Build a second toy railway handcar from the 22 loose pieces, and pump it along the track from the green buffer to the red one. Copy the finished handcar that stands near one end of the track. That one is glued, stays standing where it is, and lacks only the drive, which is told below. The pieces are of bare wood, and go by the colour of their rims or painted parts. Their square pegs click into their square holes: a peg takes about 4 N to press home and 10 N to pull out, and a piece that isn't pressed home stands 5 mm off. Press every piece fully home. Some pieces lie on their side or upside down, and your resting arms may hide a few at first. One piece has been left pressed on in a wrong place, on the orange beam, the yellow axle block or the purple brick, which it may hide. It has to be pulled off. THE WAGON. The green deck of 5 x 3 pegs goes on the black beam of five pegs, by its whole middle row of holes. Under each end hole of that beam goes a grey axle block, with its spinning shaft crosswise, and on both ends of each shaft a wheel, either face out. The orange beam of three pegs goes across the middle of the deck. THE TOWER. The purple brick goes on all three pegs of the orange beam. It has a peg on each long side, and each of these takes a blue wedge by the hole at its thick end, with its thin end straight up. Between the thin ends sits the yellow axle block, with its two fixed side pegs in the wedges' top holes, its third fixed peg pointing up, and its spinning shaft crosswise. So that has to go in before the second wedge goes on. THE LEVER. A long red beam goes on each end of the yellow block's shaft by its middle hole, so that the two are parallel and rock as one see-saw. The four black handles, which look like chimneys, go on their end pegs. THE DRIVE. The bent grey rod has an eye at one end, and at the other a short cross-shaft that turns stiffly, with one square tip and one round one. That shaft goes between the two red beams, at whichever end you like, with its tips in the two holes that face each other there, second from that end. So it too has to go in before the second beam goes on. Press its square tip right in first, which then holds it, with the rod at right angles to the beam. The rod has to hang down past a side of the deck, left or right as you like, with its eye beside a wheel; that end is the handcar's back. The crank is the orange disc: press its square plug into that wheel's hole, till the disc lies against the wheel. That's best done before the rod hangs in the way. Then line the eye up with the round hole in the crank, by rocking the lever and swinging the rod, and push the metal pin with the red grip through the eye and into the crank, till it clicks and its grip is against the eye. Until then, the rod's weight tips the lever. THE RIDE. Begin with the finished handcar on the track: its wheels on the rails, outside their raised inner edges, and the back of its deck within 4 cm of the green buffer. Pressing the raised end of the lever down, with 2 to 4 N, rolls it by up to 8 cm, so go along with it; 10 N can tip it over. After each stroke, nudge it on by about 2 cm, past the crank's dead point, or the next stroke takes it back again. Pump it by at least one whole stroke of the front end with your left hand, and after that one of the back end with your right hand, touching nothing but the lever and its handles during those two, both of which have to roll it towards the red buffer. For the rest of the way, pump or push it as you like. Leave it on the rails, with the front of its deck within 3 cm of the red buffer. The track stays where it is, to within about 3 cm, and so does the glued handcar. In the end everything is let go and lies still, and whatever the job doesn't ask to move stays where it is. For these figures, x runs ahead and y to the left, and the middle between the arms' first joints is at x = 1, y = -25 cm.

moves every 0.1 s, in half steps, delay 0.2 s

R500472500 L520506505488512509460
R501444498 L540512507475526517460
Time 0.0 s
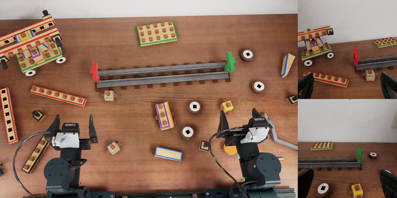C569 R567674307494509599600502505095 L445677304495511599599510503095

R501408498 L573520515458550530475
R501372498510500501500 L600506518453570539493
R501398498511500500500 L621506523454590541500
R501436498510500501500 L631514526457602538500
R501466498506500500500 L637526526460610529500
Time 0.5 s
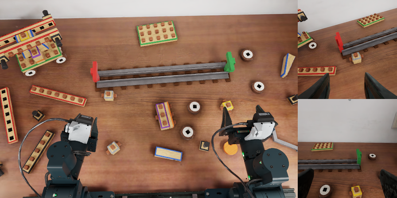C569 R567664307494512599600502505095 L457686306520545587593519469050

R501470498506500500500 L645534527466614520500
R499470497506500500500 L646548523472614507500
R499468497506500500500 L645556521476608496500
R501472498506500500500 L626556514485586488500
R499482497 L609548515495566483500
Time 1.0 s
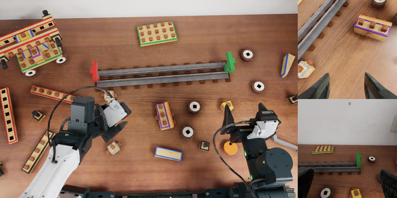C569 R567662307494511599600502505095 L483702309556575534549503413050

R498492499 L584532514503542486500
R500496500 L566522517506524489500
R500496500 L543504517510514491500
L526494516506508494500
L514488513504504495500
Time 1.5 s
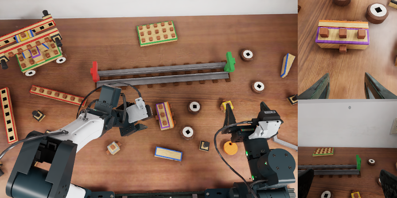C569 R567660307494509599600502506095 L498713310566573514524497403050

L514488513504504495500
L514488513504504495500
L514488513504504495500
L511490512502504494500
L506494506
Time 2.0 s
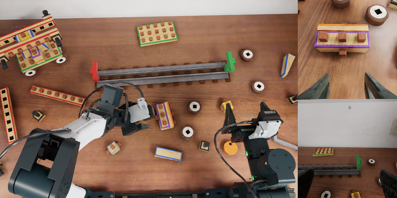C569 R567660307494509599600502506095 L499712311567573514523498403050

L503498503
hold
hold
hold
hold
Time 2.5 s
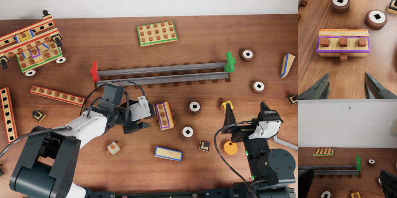C569 R567660307494509599600502506095 L500711311569571513522497403050

L510510508
L519518511504500501500
L516518508
L515522501
L513522505497496503500
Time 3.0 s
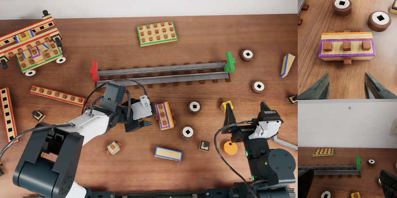C569 R567659307494509599600502506095 L502713313570570514520500402050

L513524505495494502500
L508518503495494502500
L506516502497492503500
L507516505497494503500
L506518500494494504500
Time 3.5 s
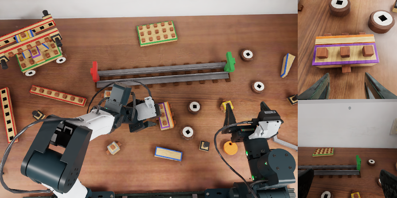C569 R567659307494509599600502506095 L505716314571569514519501402050

L504520499494494506500
L505514504496494505500
L502510505497492503500
L499508504497492503500
L496508501497494503500
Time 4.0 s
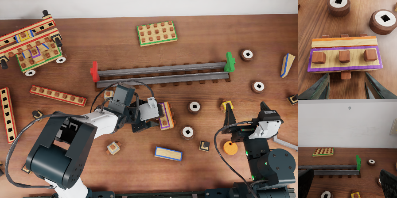C569 R567659307494509599600502506095 L507718314570570514519500402050

L496508499496494505500
L496508499496494505500
L496508499496494505500
L496508499497496503500
L496506499
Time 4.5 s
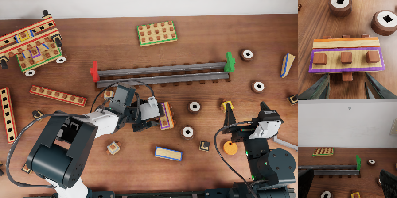C569 R567659307494509599600502506095 L507718315570570515520500402050

L497504497
L497502497
hold
hold
hold
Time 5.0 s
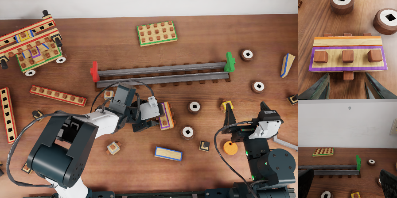C569 R567659307494509599600502506095 L507718315569571515522499402050

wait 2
L499502497500500500460
L499500497500500500460
L499500497500500500472
L499500497500500500487
L499500497500500500488
L499500497500500500488
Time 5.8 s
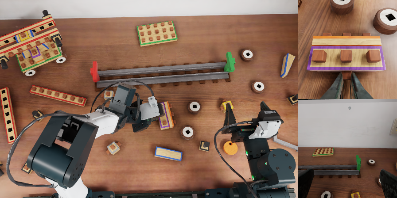C569 R567659307494509599600502506095 L507719315569571515522499402013

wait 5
R499528504480498497460
R500556506461496495460
R503598499431490497476 L499476497
R505620487413486499494 L499450497
R495614466404480513500 L517410495494498494490
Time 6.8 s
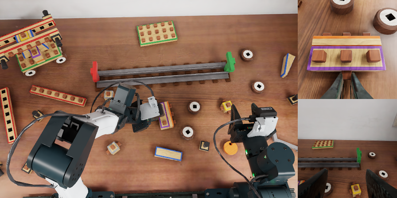C569 R567669307494531595600501506053 L507718314568571514522499402013

R483600452405476524500 L538374501495496483490
R474568440413480542500 L579360492481492468490
R465546435418484554500 L610358477466490457490
R457512441425492569500 L615378451448490454490
R452490449431498578500 L607392436436490459490
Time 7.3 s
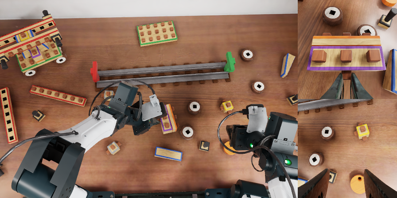C569 R568691295477586545597525503050 L513703307572569506524484404013

R454462469441510585500 L591400439438492464490
R456440487448518590500 L582402448445496468490
R468426514454530590500 L566410464457498472490
R476420534459538587500 L554416472466500477490
R478434550470540574500 L539428490481500481490
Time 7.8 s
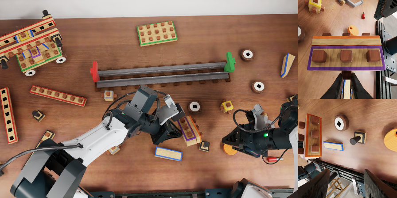C569 R561686286431572501568566467050 L527694293582556486523445420013

R476448555476540562500 L529436502493502483490
R464472543488528540500 L524442510503502486490
R454490528493520525500 L523446512507502486490
R461496514495512515500 L523446514509504486490
R470494496489510513500 L521448514509504486490
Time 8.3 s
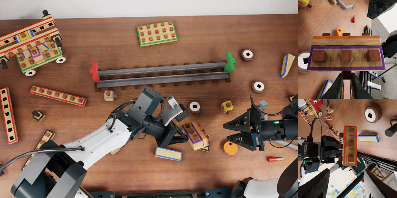C569 R558680295412547508536577448050 L530691290583552481524435428013

R482492492490508509500 L518458510508504488490
R485494488493506508500 L509476503505502493490
R486494487495504507500 L504490501
R486496487495502507500
R489496490
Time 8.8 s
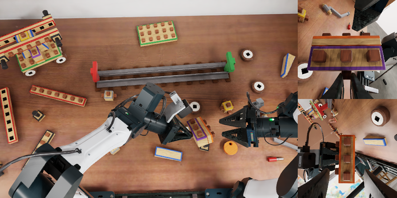C569 R555679296410544509531577444050 L532685291586548481519437425013

R492496493
R495498496
R497498497
hold
hold
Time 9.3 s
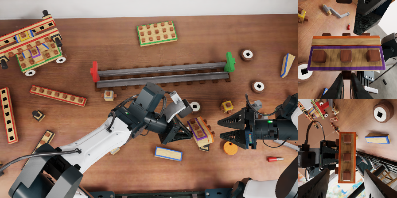C569 R554679295410542509530577443050 L532685291586548481519437425013

hold
hold
R485508501
R473514503503500499500
R475510504
R479506505
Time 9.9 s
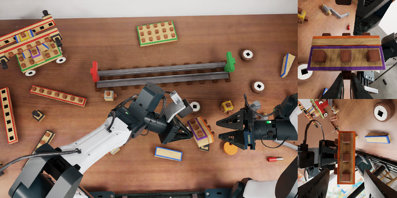C569 R552680294410542508531577445050 L532685291586548481519437425013

R480508508
R478508507
R483504505495504502500
R485502505495504502500
R487504506
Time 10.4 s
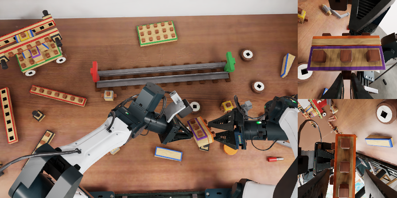C569 R547682295410543508531577444050 L532685291586548481519437425013

R487506506
R488506504
R490504505
R494502504
R498500506
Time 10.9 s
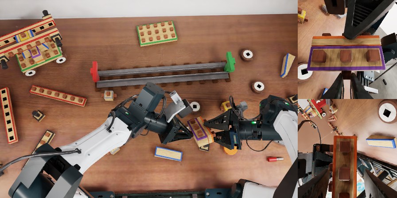C569 R544683295410543508531577443050 L532685291586548481519437425013

R499500504
R501500504
R501500504
R500500506
R501500504
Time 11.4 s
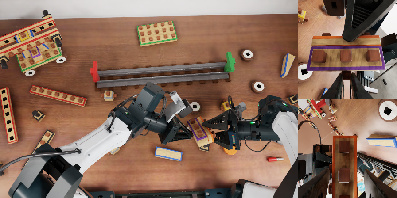C569 R544683295410542509530576442050 L532685291586548481519437425013

hold
hold
hold
R499500502500500500460
R501500503501500498460
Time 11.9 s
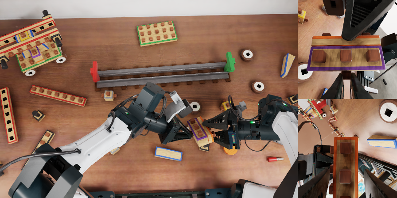C569 R544683295410542509530576443050 L532685291586548481519437425013

R500500500500500500470
R500500500501500498470
R500500500501500498470
hold
hold
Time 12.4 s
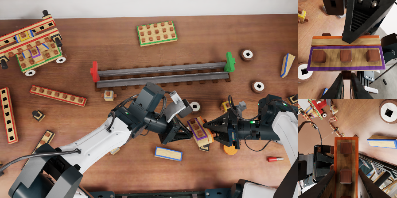C569 R544683296410542509530577443030 L532685291586548482519437425013

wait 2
R503502503 L497508497497500501490
R506502506503502497490 L492514493494500504490
R511502510506502496490 L487520489491500507490
R514504513506502494490 L484524486488500509490
R512504513506502494490 L486524485491500507490
R514504513507502492490 L485526482489500507490
R517504517507502492490 L482530479488500509490
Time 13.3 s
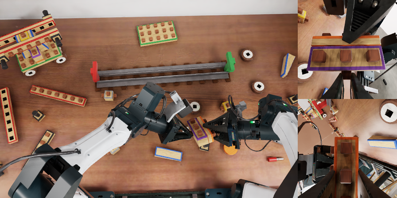C569 R544683296410542510530577443030 L532684291586548482519437425013

R519502517506504494490 L481532476487498508490
R519502517508506496490 L479534476487498506490
R521502518508502494490 L477534475487500508490
R521502518506500494490 L475534474487504508490
R523504519508500490490 L474534476485502512490
R526504522509502486490 L474534478487502514490
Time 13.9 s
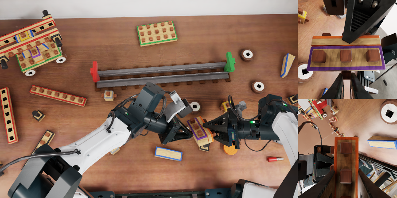C569 R544683295410542509530577444030 L532684291586548482519437425013

R528504524509506486490 L475534481487498512490
R529504525511508487490 L476534479488494511490
R529502525510506489490 L476536479488496509490
R528502523507504492490 L472538476487500508490
R528504523507504492490 L472538476487500508490
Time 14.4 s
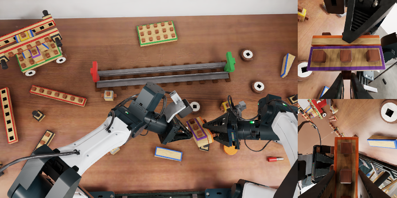C569 R544683295410542509530577444030 L532684291585549482521437425013

R530504523507504492490 L472538476487500508490
R529504525507504492490 L472538477487500508490
R529504525507504492490 L474538478487500508490
R529504525508506490490 L474538478487500508490
R529504525508506490490 L474538478487500508490
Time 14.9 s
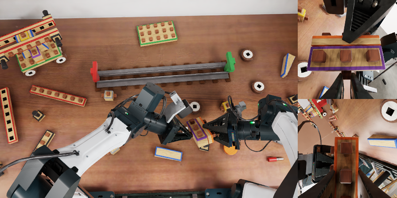C569 R544683295410542509530577444030 L532684291585549481520437425013

R529504525508506490490 L474538478487500508490
R529504525508506490490 L474538478487500508490
R517504517505504493490 L486528487492500506490
R509504512502502494490 L496518492495500502490
R507504511502502494490 L496518492495500502490
R512506513503504491490 L490526486492502506490
R520508515506504489490 L484534480487502508490
R518508515505504491490 L484534480487502508490
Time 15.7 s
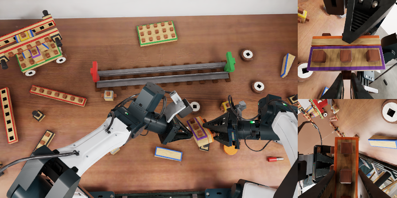C569 R544683296410542510530577444030 L532684291585549483520438425013

R520508515505504491490 L483536477484502509490
R523508519506504489490 L479540474484502509490
R523506519507506492490 L478542471483500507490
R524506521506508496490 L477544469482498504490
R526506522506504496490 L474546470481502506490
R524504521504500495490 L473542469480508510490
R529506521506500487490 L471540473482506515490
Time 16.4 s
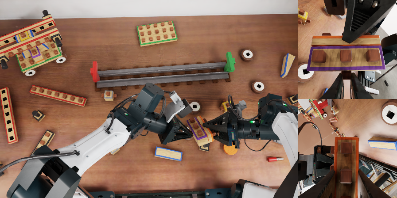C569 R544683296410542510530578445030 L532684292586548483520438424013

R533506526514502479490 L471540479483504519490
R534504531515508480490 L473540480486498516490
R522496521510512491490 L489526488496494505490
R516492514503508499490 L492522493498496499490
R512494508498504506490 L486528487493500502490
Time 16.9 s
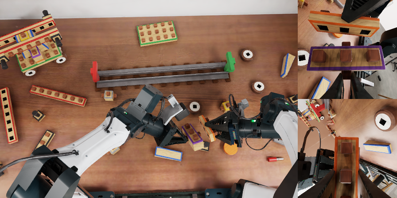C569 R546684298413548512535578448030 L529687289583552480523434428013

R510496508 L484528484492502504490
R511498512 L486526485492502504490
R510494514 L486526485492502504490
R510494514 L486526485492502504490
R510494514 L486526485492502504490
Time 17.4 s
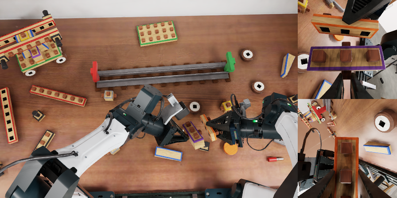C569 R547684297413547512534577447031 L529686289584551481524434428013

R506494513 L489522488495502502490
R504494508 L493516491
R502496505 L498510495
L498506499
L500504500
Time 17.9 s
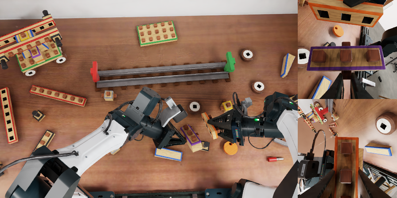C569 R548684299412546514532578447031 L528689287583552479524433430013

L500506500
L500506500
L500504500
hold
hold
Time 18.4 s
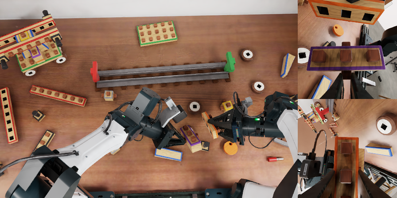C569 R548684299412546514532579447031 L527689287583552478524433430013

hold
R513498505 L477508500504498501490
R526498509 L451516500508498503490
R523500508 L431534541534490512490
R511504504506496496490 L427538581562486517490
R503504497504494495490 L425546618581482528490
R501506496502496494490 L418556632586480538490
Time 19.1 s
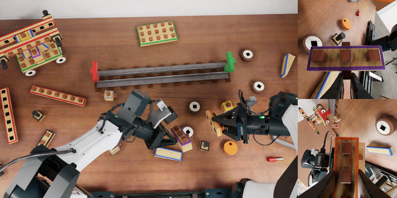C569 R551683301411544515530578446031 L518696292581557488530440426013

R501508496502496494490 L414562627578480544490
R501508496 L411572615568480549490
R501506496 L430584579545484541490
R501504498 L448586552529488533490
L466574524514492522490
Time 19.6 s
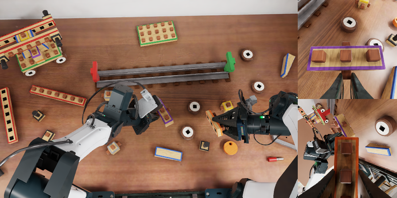C569 R551683300412545514532578446031 L505708315568567528547489412013

L477560511507494515490
L485532507503494510490
L491514507502496507490
L493502508502496505490
L493502508502496505490
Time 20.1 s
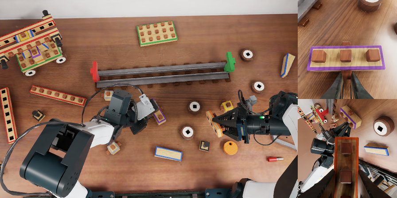C569 R551683300412546513533578446031 L502718317563571533548497413013

L493502508502494505490
L493502508502494505490
L493502508501496504490
L495502507
L496502505
L496500505
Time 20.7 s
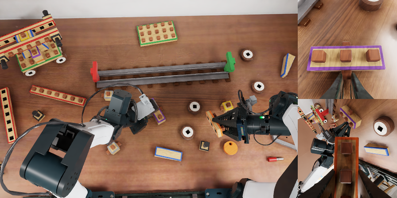C569 R551683300412546513533578446031 L501718318562571534549499413013

L496500505
L496500505
L498500506
L498500506501496503527
L499500504501496503527
L499500504500498500519
L507496498
L508496496
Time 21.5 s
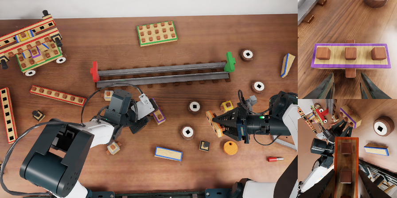C569 R551683300412546513533578446031 L500719319559573536551501414038

L507496498
R494516498506490489490 L495482490
R489532494512478479490 L484468484
R484548490526458461490 L471450481
R486558487535444449490 L466432482508502494500
R491560490544436439490 L477452481508506496500
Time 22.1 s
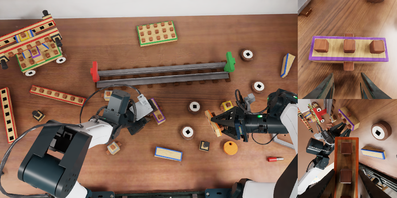C569 R550687301415553509544579456031 L497717317558574533552497415038

R498558499553432434490 L491476484507508498500
R503554516558430431490 L499494485504508499500
R505552527559432427490 L498498487503506499500
R496552554562440424490 L498498487
R486550576566446421490 L498498487
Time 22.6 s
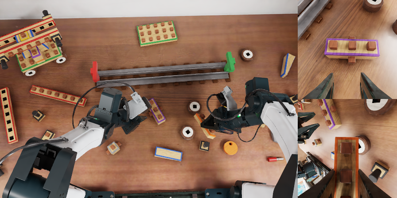C569 R546697303440580500579560512031 L495711316559572535552499415038

R462550591563470429490 L499496491
R444556599558490436490 L499494496
R436566581546516453490 L501496498
R437574561535534468490
R464582532520538479490
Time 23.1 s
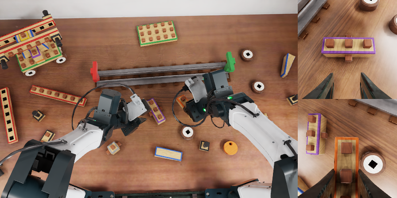C569 R529704323467588534583510554031 L495711315561572534550499413038

R490592511507536486490
R516590497498528487490
R522578491495520490490
R521554488495514490490
R517536487494510492490
